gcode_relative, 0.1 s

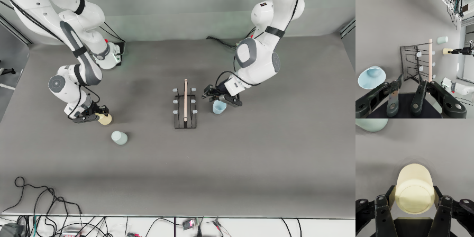R 460 -465 76, 0 1 -100, 17 -99 0, 62. L 414 158 189, -2 -60 -80, -3 -80 60, 47. Camera 802 33 940, -34 -4 -94, 0 100 -4

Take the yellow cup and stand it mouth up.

T1 G91 G1 X-2.7 Y20.0 Z13.0 A5.5 B0.0 C0.0 S21.6
T2 G91 G1 X-0.1 Y-21.5 Z12.1 A-5.4 B0.2 C0.5 S47.0
